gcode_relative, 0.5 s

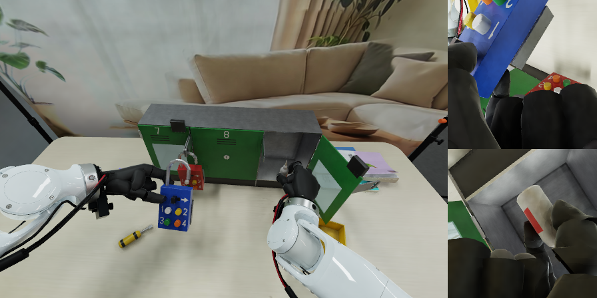R 552 -197 120, 83 46 -30, -49 87 0, 23, tips -5 -137 189, -4 -166 189, -20 -127 109, -5 -129 101, 11 -124 92. L 412 127 217, -28 -93 -25, 78 -6 -62, 21, tips -21 121 189, -25 152 183, -34 122 110, -15 126 105, -3 128 97. Camera 161 -12 613, 71 1 -70, 0 -100 -1

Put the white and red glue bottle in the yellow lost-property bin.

T1 G91 G1 X-21.3 Y0.1 Z-1.6 A-5.7 B7.2 C8.0 S0.0
T2 G91 G1 X0.0 Y0.0 Z0.0 A0.0 B0.0 C0.0 S0.0
